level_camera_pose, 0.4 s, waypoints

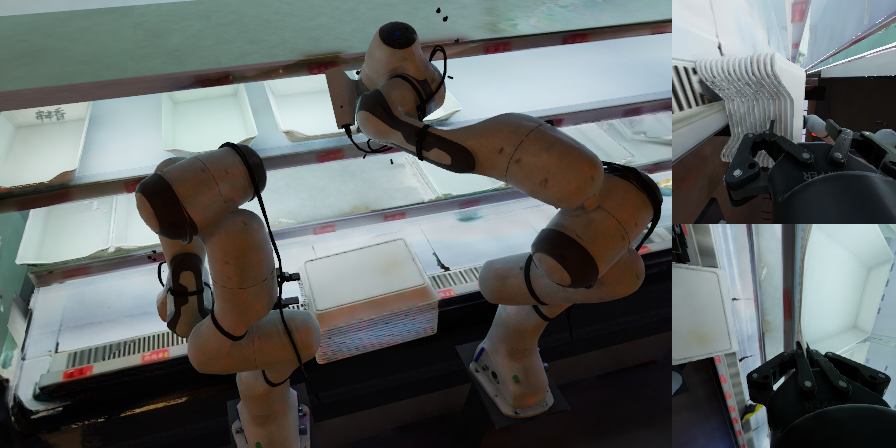R 60 602 1031, -15 85 50, -20 -53 83, 7. L -97 946 806, 96 9 25, 9 -100 2, 88. Camera 1135, 0 67 74, 100 0 0
R515651508485585550480447583007 L476737451596509525509400502088

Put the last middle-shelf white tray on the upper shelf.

R511652519483582555479443579000 L476737452596509525509400501088
